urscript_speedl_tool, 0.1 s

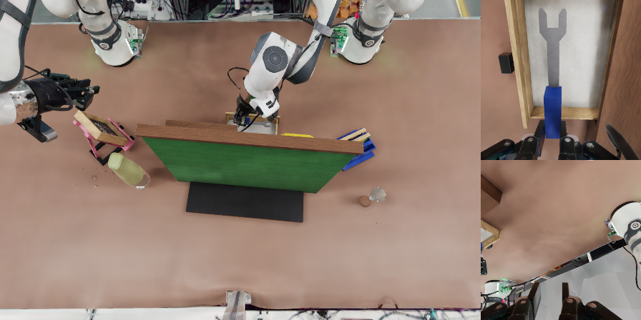R -413 647 444, 35 68 64, -81 -13 57, 26. L -28 930 493, -30 95 3, -8 0 -100, 17. Camera 1042, -1 94 34, 100 2 0

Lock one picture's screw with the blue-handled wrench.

speedl(in_tool([0.000, 0.000, 0.000, 0.00, 0.00, 0.00]), a=5) # right
rq_move(178) # right
speedl(in_tool([0.000, 0.000, 0.000, 0.00, 0.00, 0.00]), a=5) # left
rq_move(254) # left
